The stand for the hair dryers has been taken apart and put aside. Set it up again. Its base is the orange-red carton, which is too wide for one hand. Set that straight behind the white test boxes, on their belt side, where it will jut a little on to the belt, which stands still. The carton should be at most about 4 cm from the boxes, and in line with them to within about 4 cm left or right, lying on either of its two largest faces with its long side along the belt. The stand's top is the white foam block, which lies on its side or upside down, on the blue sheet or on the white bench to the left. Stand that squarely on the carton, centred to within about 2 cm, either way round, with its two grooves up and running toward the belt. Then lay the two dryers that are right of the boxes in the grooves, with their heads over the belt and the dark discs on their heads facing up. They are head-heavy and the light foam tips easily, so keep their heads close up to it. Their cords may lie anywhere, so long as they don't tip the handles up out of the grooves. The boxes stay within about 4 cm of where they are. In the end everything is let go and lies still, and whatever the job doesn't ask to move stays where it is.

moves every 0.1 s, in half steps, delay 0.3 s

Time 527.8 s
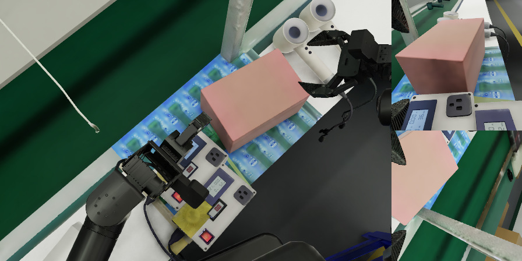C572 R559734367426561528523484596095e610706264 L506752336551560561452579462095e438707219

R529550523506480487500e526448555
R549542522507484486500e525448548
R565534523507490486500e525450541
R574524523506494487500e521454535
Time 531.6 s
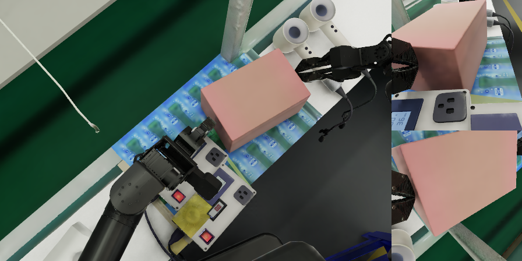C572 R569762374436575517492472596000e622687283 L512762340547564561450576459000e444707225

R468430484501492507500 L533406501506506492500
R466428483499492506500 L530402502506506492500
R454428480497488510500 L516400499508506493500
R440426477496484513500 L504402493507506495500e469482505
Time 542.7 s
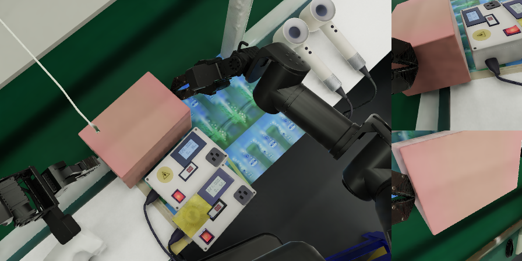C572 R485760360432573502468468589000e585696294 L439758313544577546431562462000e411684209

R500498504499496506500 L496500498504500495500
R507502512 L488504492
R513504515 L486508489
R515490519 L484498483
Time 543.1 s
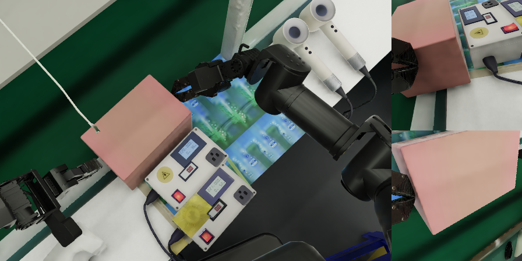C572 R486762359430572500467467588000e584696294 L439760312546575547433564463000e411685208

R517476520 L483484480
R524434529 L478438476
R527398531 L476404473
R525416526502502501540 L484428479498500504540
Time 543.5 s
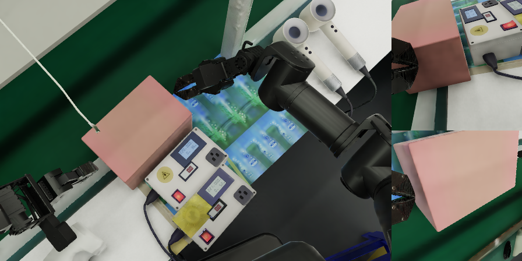C572 R488761361430571499466468588000e584695295 L436759310546574548433565464000e410683206

R526458515502504501540 L495470482495498506540
R527484504497506501540 L504490482494496504540
R528486502497506501540 L503492479493496505536
R528484502499506502530 L503492479493496505524
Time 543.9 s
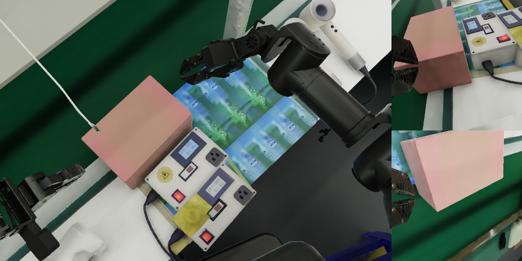C572 R492747366430571500467467589014e589692297 L433746305545576547433564462016e406676200

R528486502499506502520 L504490482495496506515
R530486503497506501508 L503492481495496506505
R530486503 L505492480493498505500
R519490503 L504496487
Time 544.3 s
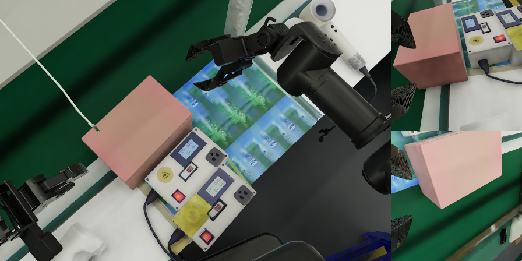C572 R497744366429570502471468590060e594692296 L433743302540580545432559457058e405674197

R519492503499504502500 L503494488496498503500
R521488502497506501500 L503492484494496504500
R529486505497506501500 L503492479493496505500
R528482502499504502500 L503492479493496505500
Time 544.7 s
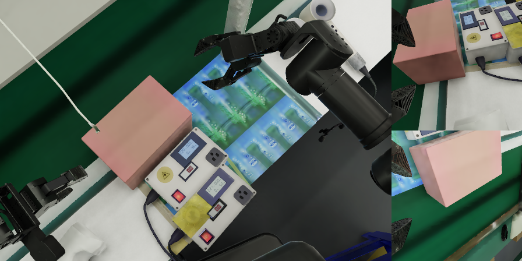C572 R501741367429570503473469591065e598692295 L433742299537582543430555454061e404671194

R530484503497506501500 L505492480493496505500
R528486502497506501500 L504490482493496505500
R528484502499506502500 L505490480493496505500
R528486502 L503490481496496505500
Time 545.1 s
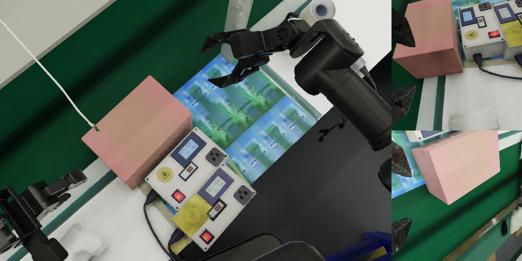C572 R506738368428569505477470593065e602691293 L433740295532586540430550449061e403668192

R519492503 L504494487
R517492502497504501500 L503496488496498503500
R517490502 L504496487494498504500
R521488503497504501500 L504494487494498504500
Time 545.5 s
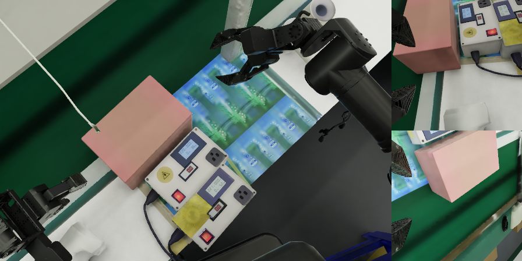C572 R511735368427569507480470593065e606691292 L433737292528588538430546445061e402666189

R519490503 L502494487496498503500
R517490502500504500500 L503492490496498503500
R515492501 L503494488
R513492500499502502500 L504496491496498503500
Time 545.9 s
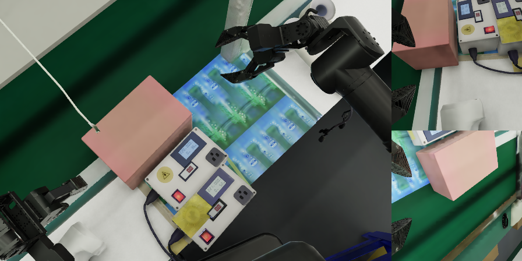C572 R514733369427568507483471594065e608690291 L433736290525590535430542443061e402664188

R513494502 L502496492
R513494502498502499500 L504496491497498501500
R511494501 L502498492
R511494501499502502500 L504498493496500503500
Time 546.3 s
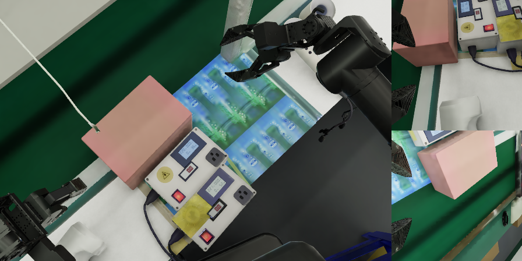C572 R516731369427568508484472595065e610690291 L433735288523591534430539441061e402662187

R511494501 L504498493
R511496501 L506496496499498502500
R509494500500502500500 L504496495
R509494500 L504498491497500501500
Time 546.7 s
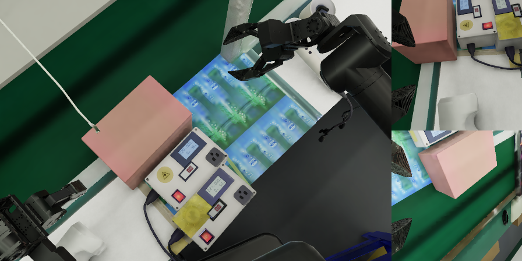C572 R518730369427568508485472595065e611689290 L433735287521592532430537439061e401661187

R509494500 L502498492497498501500
R511494501499504502500 L501496494497498501500
R511496501 L502498492
R511496501 L504498493497500501500
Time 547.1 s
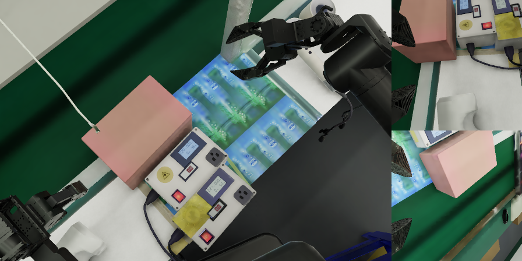C572 R519729369427567509486472595065e612689290 L433734286519593532430536438061e401660186

R506496501 L504498495
R504498502 L503498499
hold
hold
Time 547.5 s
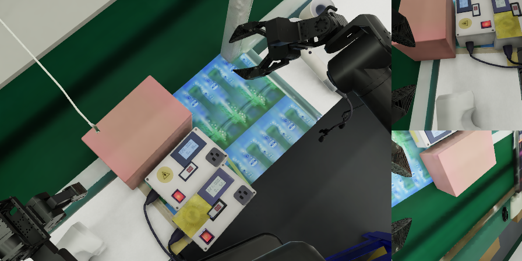C572 R521728369426567510488472595065e613689289 L433733284518594530430534437061e401660186

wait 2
L504508495498498504500e502508501
L511530483491498509500e506524501
L521554461485498513500e512544499
L526566446481494515500e520562492
L527566431478488518500e528570483
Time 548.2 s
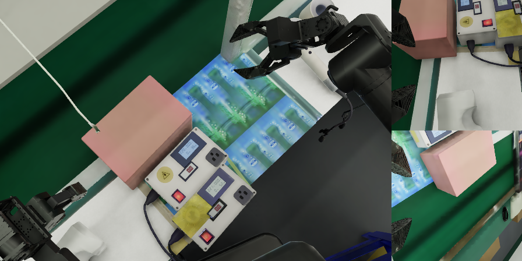C572 R521728369426567510488473595065e613689289 L433734284515594529430531436061e402661186

L530558421477484515500e535570475
L527544422479482512500e536562467
L521530430482484509500e534548467
L515516452489490504500e523528476
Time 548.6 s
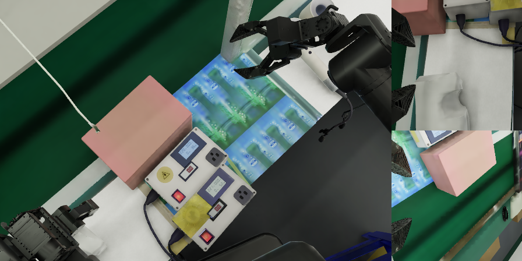C572 R521728369426567510488473595065e613689289 L435746273500599516432512428061e406672184

L509508478e511510487
L504504493
hold
hold
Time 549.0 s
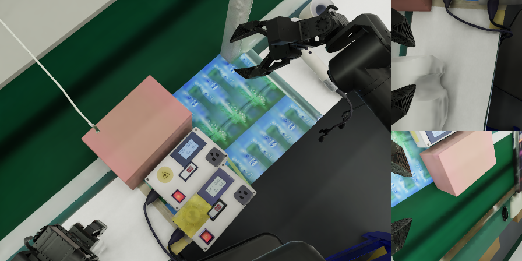C572 R521728369426567510488473595065e613689289 L438751262493600506438500422061e411681179

hold
L502512496
L502524496
L502532496
L503534495e498498504
L502522496e493490505
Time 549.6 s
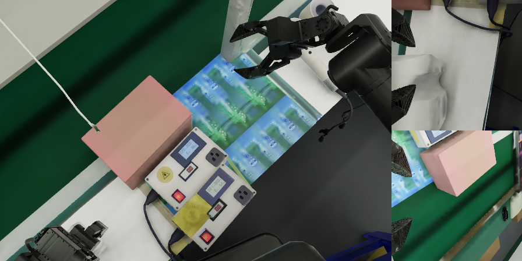C572 R521728369426567510488473595065e613689289 L438752261493600506438500421061e411681179

L496518498
L495522502
L497530501
L497530501
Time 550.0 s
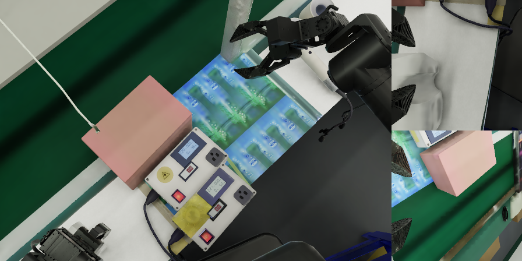C572 R521728369426567510488473595065e613689289 L438757261494600505438500421061e412681179

L499530502
L496530503
L499530502
L497530501
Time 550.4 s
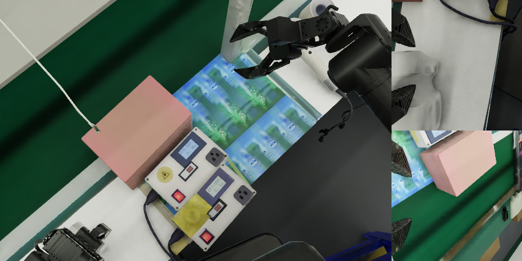C572 R521728369426567510488473595065e613689289 L438763261493600505438500421061e412683179

L499518502500500500460
L499506502499500502460
L499500502500500500460
L499500502500500500460e494492504
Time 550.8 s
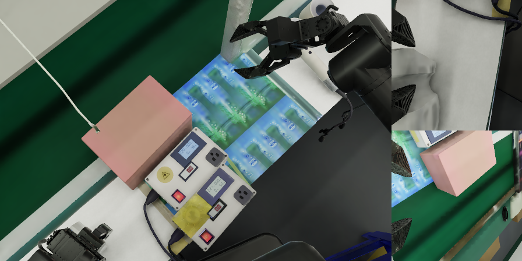C572 R521728369426567510488473595065e613689289 L437768261493600505438500421057e414685180

L499500502500500500460
L499500502500500500460
L499484502
L499468502
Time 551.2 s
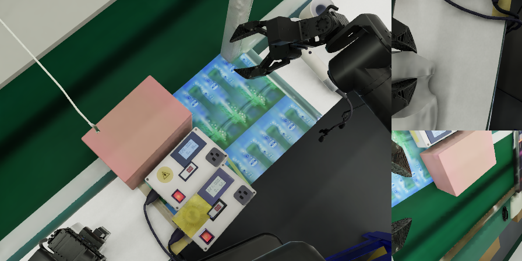C572 R521728369426567510488473595065e613689289 L437769261493600505438500421041e414685180

L496432505503498499490
L493404505505494498490
L484388514509490495490
L482388518511486492490
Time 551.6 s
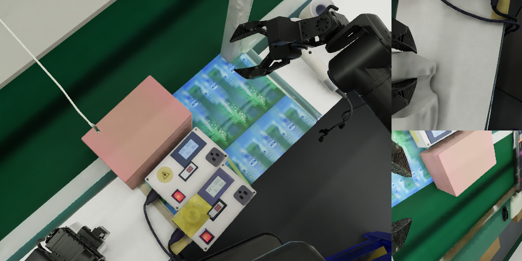C572 R521728369426567510488473595065e613689289 L438764261494600505439500421041e412682180

L475386523513482491490
L476386522513482491490e468378484
L474386521513482491490e493444474
L475388519512484493490
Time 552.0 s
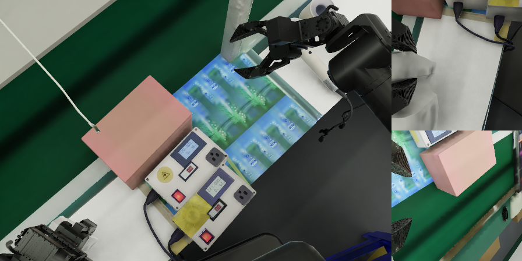C572 R521728369426567510488473595065e613689289 L435742265499599511447509416041e407670178

L481394520514482489490
L481394524516482490490
L485420522512486493490
L490446515509492495490
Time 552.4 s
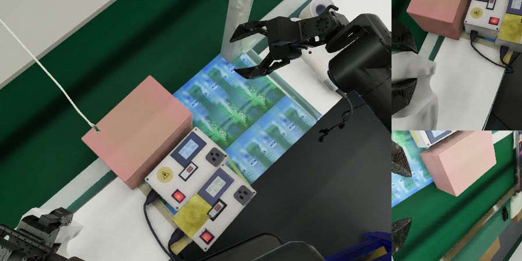C572 R521728369426567510488473595065e613689289 L431719269505598520459521411041e405662174

L497474505e496486498
L498490504e496484498
hold
hold
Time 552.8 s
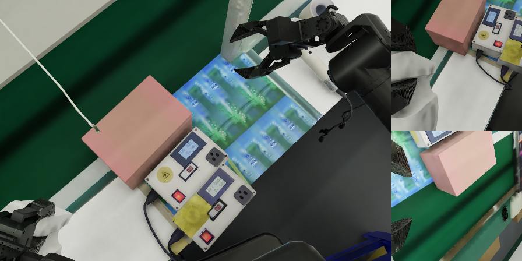C572 R521728369426567510488473595065e613689289 L429705272508596528467529410041e406665173

hold
hold
hold
hold
hold
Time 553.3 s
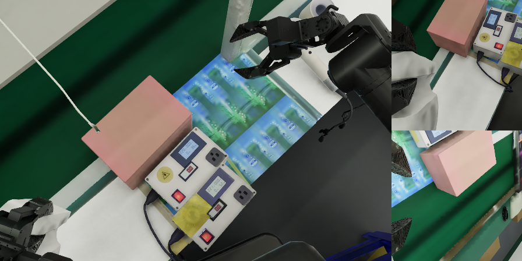C572 R521728369426567510488473595065e613689289 L428705272507596529468529410041e406663172

hold
L501500503e500502500
L508502506502500496490e501504498
L514504513506498492490e504506497
L522508519509498486490e504512495
L531512524511498483490e506516496
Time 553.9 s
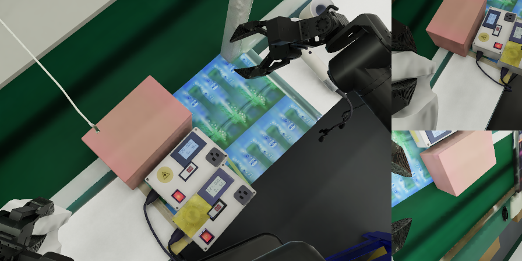C572 R521728369426567510488473595065e613689289 L429705273508596528468529410041e406663173

L539512530514498480490e508520497
L543510534516498477490e508522497
L548508539518496473490e510524498
L550504544519494471490e512526499
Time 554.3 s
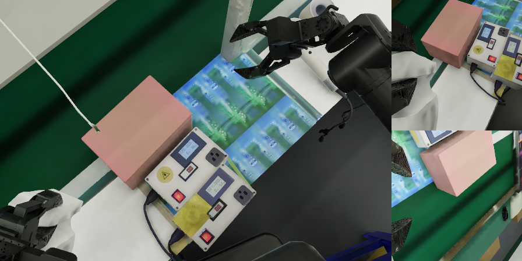C572 R521728369426567510488473595065e613689289 L434706278517592536472539412041e407665172

L552500548520494468490e512530499
L555494551523492467490e513532500
L553490555525490463490e516534499
L553484555526488461490e518536500
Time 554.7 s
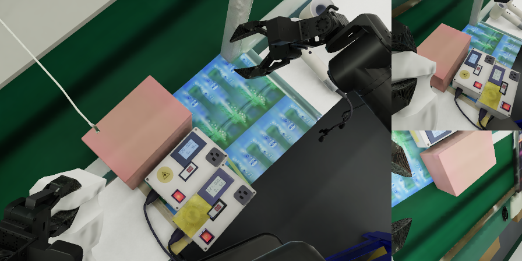C572 R521728369426567510488473595065e613689289 L443706287532581549484556419041e409670171

L544480555526484461490e521536499
L540474555526482459490e521538499
L534470554526480457490e521538502
L526470553526478457490e523538502
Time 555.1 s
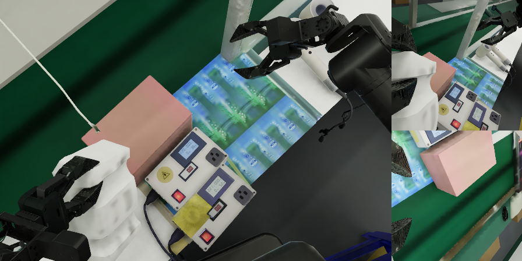C572 R521728369426567510488473595065e613689289 L454703299546559566508572431041e412676171

L516470550526476457490e525540503
L507472546523474458490e527540504
L498474541523472458490e529540505
L491476538521470457490e530540506
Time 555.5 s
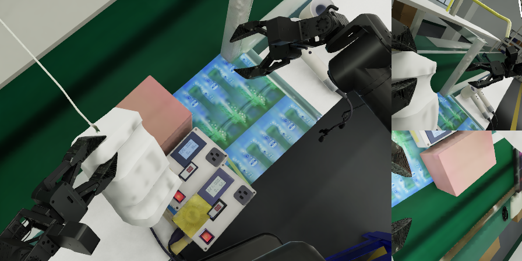C572 R521728369426567510488473595065e613689289 L459696311547529583540577450041e416684171

L485486531518468458490e532538507
L479492525518466460490e532536507
L478502518515466461490e534536508
L474510512512466461490e533534510
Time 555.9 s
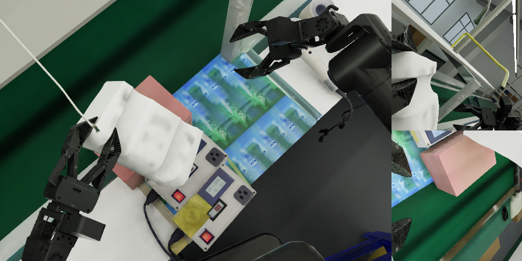C572 R521728369426567510488473595065e613689289 L456690319532502595571566475041e422691172

L475518506509466462490e533532510
L476526499507466463490e535532510
L479532492506466465490e535530510
L482538487504466469490e535528510
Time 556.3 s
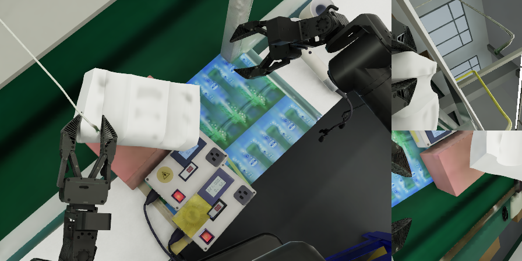C572 R521728369426567510488473595065e613689289 L449690323503486599590544503041e428698174

L486544482502468470490e532526511
L493546479499470470490e532524511
L499546475497470474490e532522511
L504546473498472477490e530520512
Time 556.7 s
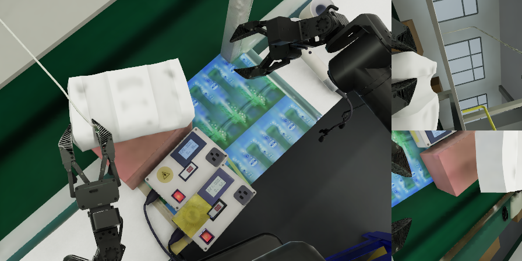C572 R521728369426567510488473595065e613689289 L443697320473485595593522530041e435704175

L508544470497474479490e528518511
L510544469494476479490e527516509
L514540471494480484490e527514509
L516534472495482487490e522512509
